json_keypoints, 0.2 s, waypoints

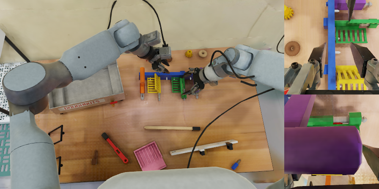R 498 -180 78, 8 52 -85, -100 5 -7, 77. L 566 -116 121, -2 -58 -81, -100 5 -1, 37. Camera 101 26 965, 38 -2 -92, -6 -100 0
{"right": {"points": [487.6, -242.5, 179.9, 546.2, -182.9, 80.9, 449.1, -178.1, 74.3]}, "left": {"points": [568.3, -46.2, 218.5, 537.6, -114.8, 120.8, 594.2, -117.5, 121.3]}}

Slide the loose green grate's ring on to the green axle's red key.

{"right": {"points": [487.1, -242.7, 179.7, 525.8, -182.0, 79.6, 469.3, -179.1, 75.5]}, "left": {"points": [581.0, -54.3, 194.9, 550.3, -111.8, 90.0, 608.4, -115.3, 91.0]}}
